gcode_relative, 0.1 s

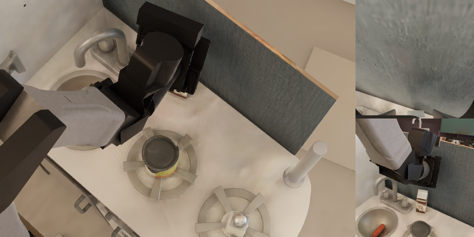R 421 17 151, 84 22 -49, 26 -97 0, 61. Camera 96 -246 1054, 25 20 -95, 63 -78 0

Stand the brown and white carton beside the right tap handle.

M2
